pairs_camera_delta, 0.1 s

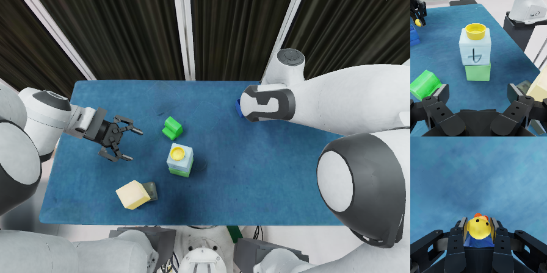R 220 -90 897, 0 35 94, -62 73 -27, 33. L -231 31 769, 79 40 46, -25 90 -35, 85. Camera 870, 0 -36 -93

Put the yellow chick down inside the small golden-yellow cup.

R: position x=-44 y=+14 z=-74 rotation rx=-0.7 ry=-0.3 rz=+0.3 grip=-33 | L: position x=+0 y=+0 z=+0 grip=-1
